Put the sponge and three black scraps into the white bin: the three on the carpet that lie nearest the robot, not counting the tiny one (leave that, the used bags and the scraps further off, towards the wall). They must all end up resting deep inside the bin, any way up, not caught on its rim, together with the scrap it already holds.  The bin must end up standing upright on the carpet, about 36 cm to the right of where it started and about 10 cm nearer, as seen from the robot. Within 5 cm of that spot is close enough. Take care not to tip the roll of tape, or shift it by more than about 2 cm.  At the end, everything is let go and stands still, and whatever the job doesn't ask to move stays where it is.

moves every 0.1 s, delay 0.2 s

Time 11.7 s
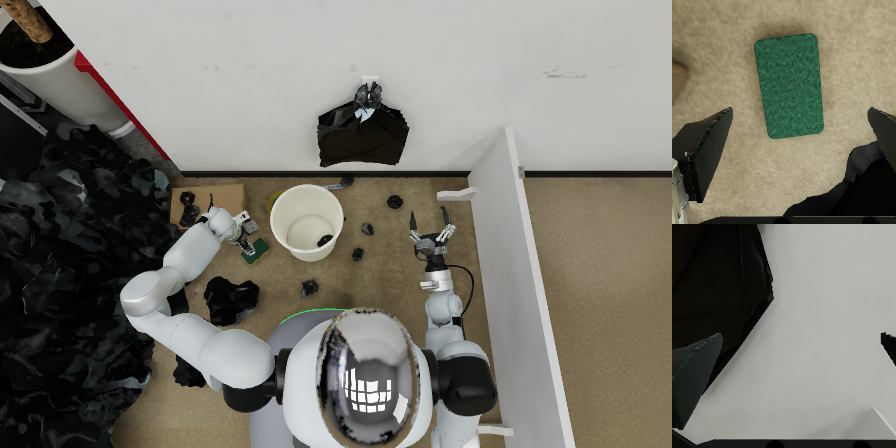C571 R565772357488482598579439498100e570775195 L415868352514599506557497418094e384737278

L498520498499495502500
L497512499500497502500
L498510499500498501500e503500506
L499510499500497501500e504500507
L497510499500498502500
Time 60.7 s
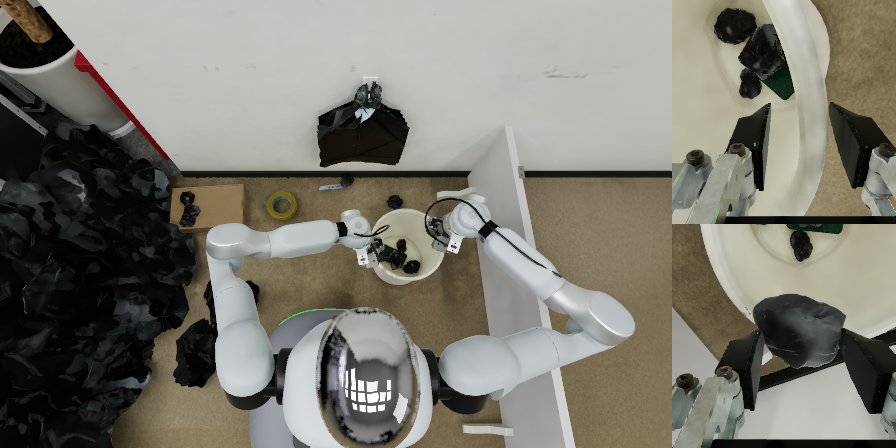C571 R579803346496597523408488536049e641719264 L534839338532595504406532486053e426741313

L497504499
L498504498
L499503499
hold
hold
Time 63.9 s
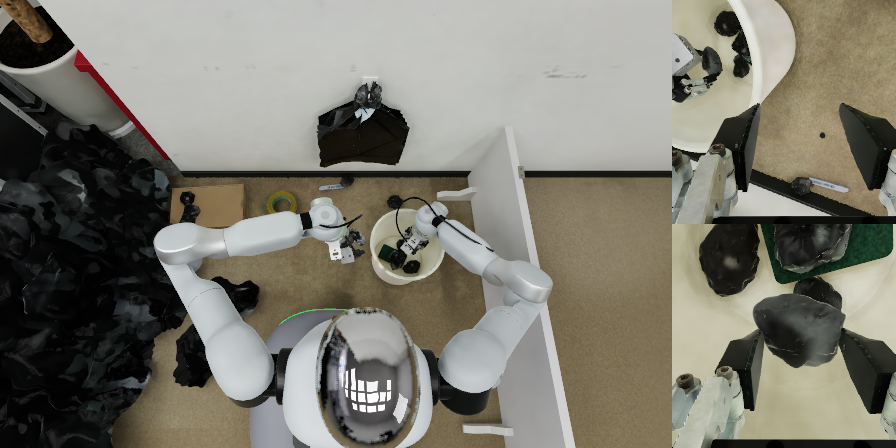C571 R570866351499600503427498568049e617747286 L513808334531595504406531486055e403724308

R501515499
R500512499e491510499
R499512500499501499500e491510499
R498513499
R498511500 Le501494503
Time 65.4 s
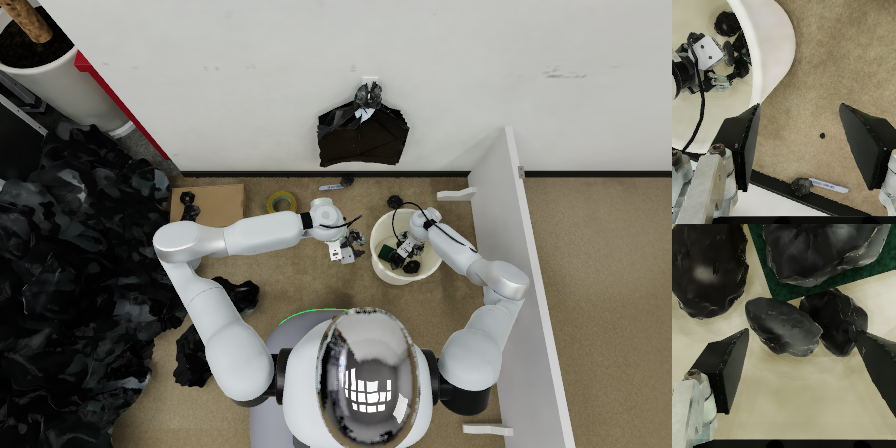C571 R570879351501600501429500571069e609754288 L513808334531595504406531486055e403722309

hold
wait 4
R498480497501499501500
R496459495501499502500
R494443495502499503500
R492437498503499504500
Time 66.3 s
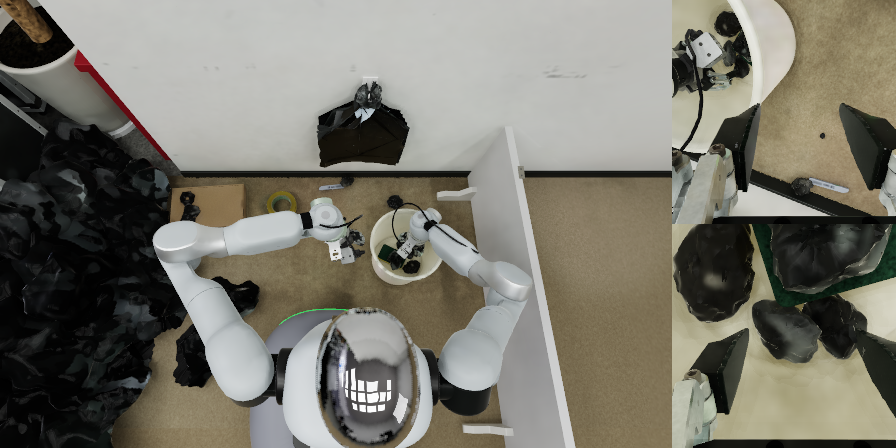C571 R570873348501600500429500570069e613751286 L513808334531595504406531486055e403722309

R491436496503499504500
R493436496503499503500
R492437496503499503500e523480485
R492437496504499504500e520480485
R492437496504499504500
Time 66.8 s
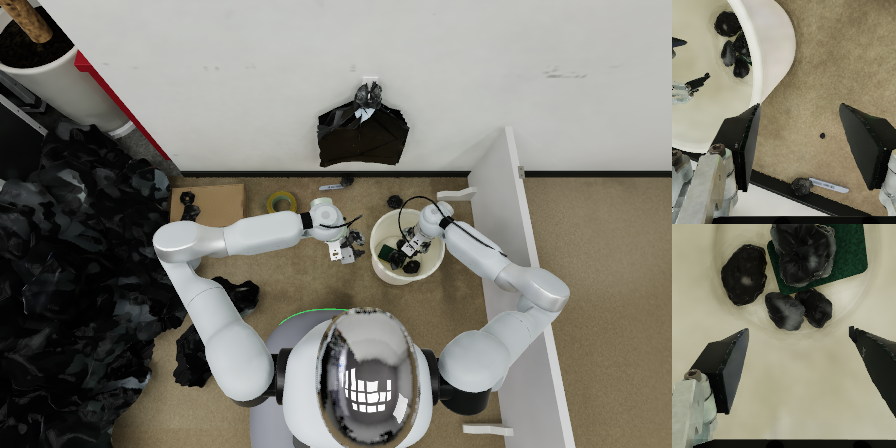C571 R567843345496600503428495569069e626740280 L513808334531595504406531486055e403722309

R494437495503498503500
R493436497503499503500
R494436497503499503500
R497460499503499502500
R500484502e505490498
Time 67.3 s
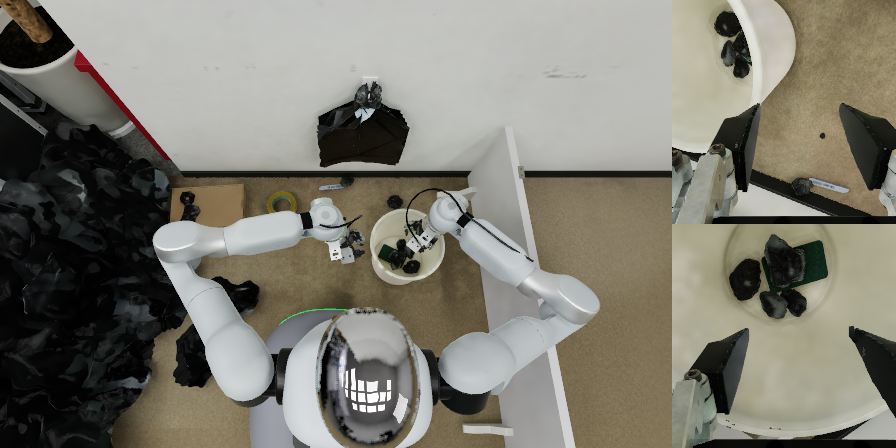C571 R564813342490599506428488568069e634730274 L513808334531595504406531486055e403722309

hold
hold
hold
hold
hold
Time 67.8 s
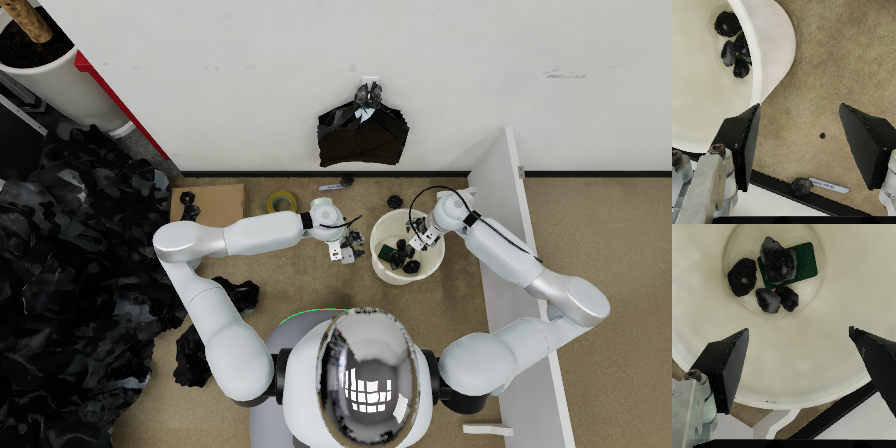C571 R564810342489599508427486567069e636727273 L513808334531595504406531486055e403722309

hold
hold
hold
hold
hold
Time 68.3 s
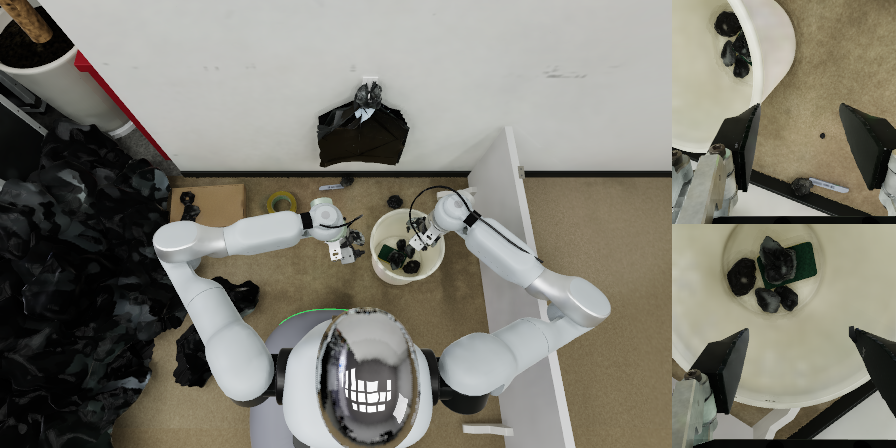C571 R564809342489599509428486568069e636727273 L513808334531595504406531486055e403722309

hold
hold
hold
hold
hold
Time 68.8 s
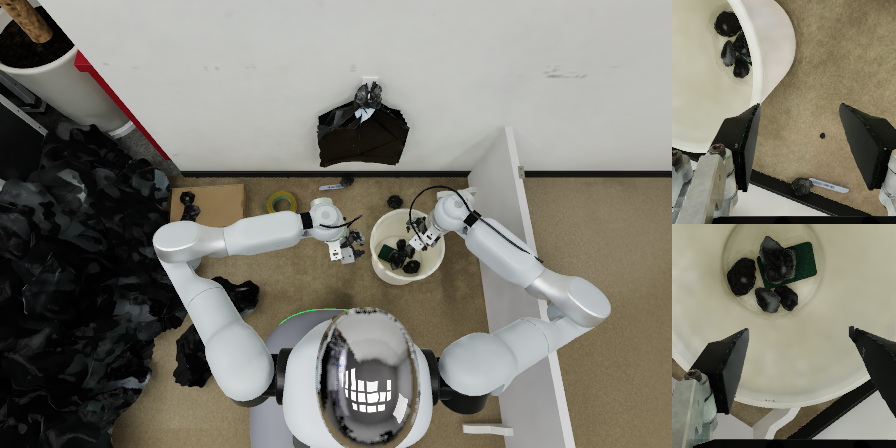C571 R564809342489599509428486568069e636727273 L513808334531595504406531486055e403722309

done
